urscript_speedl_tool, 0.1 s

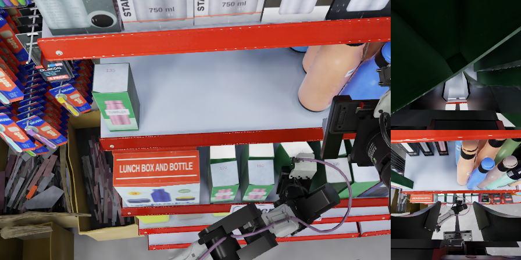R 246 579 249, -4 51 86, 100 1 4, 87. L 268 1156 334, 2 47 88, 100 2 -4, 32. Camera 884, 0 93 38, 100 0 0

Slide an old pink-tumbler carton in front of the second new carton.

speedl(in_tool([0.000, 0.000, 0.000, 0.00, 0.00, 0.00]), a=5) # right
rq_move(0) # right
speedl(in_tool([-0.007, 0.004, -0.015, 0.00, 0.00, 0.00]), a=5) # left
rq_move(162) # left
